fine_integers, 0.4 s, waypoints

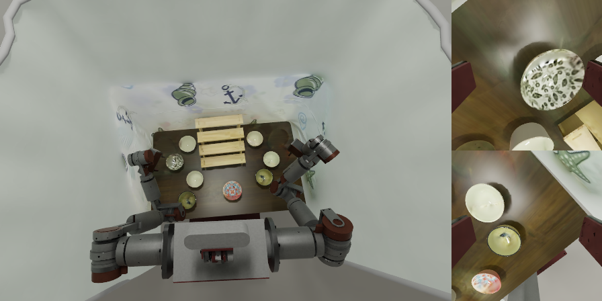R 390 -425 273, 2 -2 -100, -72 -70 1, 84. L 445 381 131, 20 -13 -97, 83 -50 24, 84. Camera 74 -34 1425, 32 0 -95, -4 -100 -1
39005,-42474,27259,28788,-12177,361,8400,44512,38121,13085,25434,14386,1555,8400

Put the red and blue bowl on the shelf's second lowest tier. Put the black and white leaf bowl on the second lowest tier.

38904,-42795,27137,28785,-12185,358,8400,41686,35626,9401,25599,12096,2058,8400
